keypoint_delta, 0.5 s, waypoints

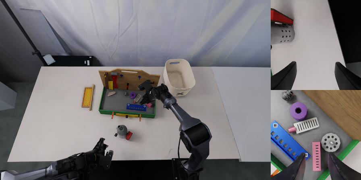R 93 847 408, -19 94 29, 78 -4 62, 35. L -153 871 89, 27 93 26, -28 34 -90, 61. Camera 988, 2 88 48, 100 -2 0

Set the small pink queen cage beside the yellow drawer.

R506513500493499490499502497 L500500500499502496501499504
